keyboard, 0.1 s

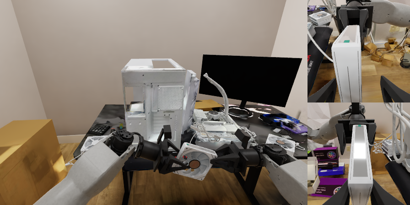R 203 379 417, -100 3 -1, -1 2 100, 25. L 93 378 408, 94 34 -1, -1 0 -100, 60. Base. Camera 572, 0 38 93, 100 0 0

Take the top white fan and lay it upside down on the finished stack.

R> x25 L> a1 w2 x30
